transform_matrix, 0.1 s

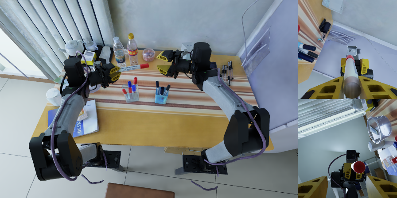R 383 -12 290, 31 93 -19, -33 -8 -94, 43. L 340 170 270, 56 -81 -16, 39 9 91, 15. Camera -91 18 826, 47 1 -88, 5 -100 1
right matrix: 0.892 -0.331 0.308 0.383 -0.351 -0.078 0.933 -0.012 -0.285 -0.940 -0.186 0.290; gripper: 0.043
left matrix: 0.729 0.394 0.560 0.340 0.574 0.094 -0.813 0.170 -0.374 0.914 -0.157 0.270; gripper: 0.015

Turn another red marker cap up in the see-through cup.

right gripper: 0.044
left matrix: 0.759 0.340 0.555 0.336 0.560 0.094 -0.823 0.168 -0.332 0.936 -0.119 0.286; gripper: 0.011
